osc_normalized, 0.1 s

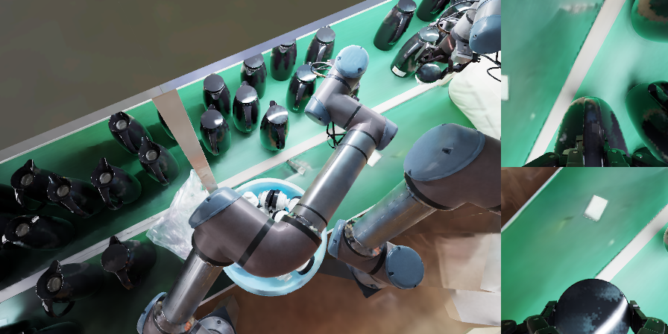R 506 -702 294, 0 0 -100, 67 75 0, 78. L 564 -400 230, 18 -30 -94, 85 52 0, 19. Camera 191 90 1016, 31 -13 -94, -39 -92 0

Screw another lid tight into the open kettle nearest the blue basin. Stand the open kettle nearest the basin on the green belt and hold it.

[-0.003, 0.001, 0.001, 0.000, 0.000, 0.000, -0.36, 0.031, -0.024, -0.042, -0.003, -0.003, 0.008, 1.00]
